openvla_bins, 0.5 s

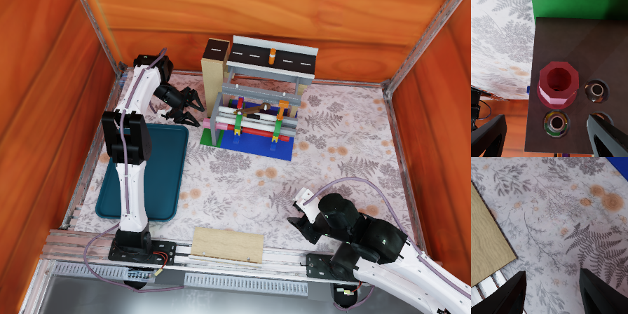R 170 163 810, -54 -5 84, 65 -66 38, 42. L -124 -138 970, 68 47 56, 18 -85 49, 64. Camera 940, 2 -47 -88

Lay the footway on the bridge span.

59 209 132 130 84 46 119 128 128 128 128 128 127 183
